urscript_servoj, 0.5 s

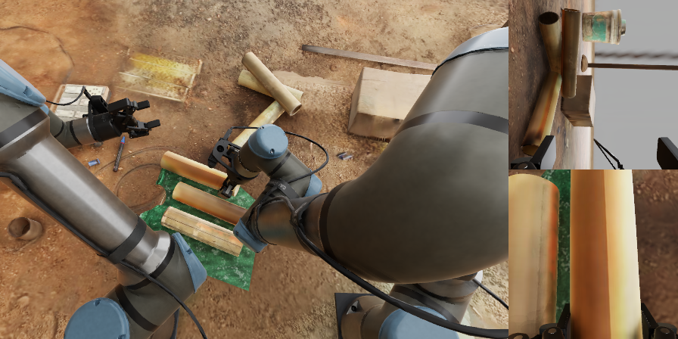R joints -37 -116 -131 -3 102 -13, 377 104 52, 5 42 -91, 93 -35 -11, 56. L joints -44 -129 -100 -129 27 88, 549 311 172, 34 -94 0, 0 0 100, 87. Camera 72 -4 825, 42 2 -91, 2 -100 -2
servoj([-0.6374, -2.0258, -2.2801, -0.0464, 1.7866, -0.2306]) # right
rq_move(92) # right
servoj([-0.7639, -2.2485, -1.7501, -2.2450, 0.4794, 1.5338]) # left
rq_move(1) # left

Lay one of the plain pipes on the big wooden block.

servoj([-0.6416, -2.0353, -2.2799, -0.0409, 1.7955, -0.2316]) # right
rq_move(33) # right
